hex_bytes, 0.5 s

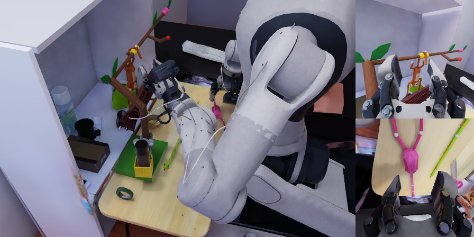R 170 885 1050, -26 97 0, -97 -26 -2, 61. L -95 560 828, -60 -37 71, 79 -13 60, 51. Camera 957, 0 69 73, 100 0 0

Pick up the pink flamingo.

7EC78483388780E7D786580080080080080080096C
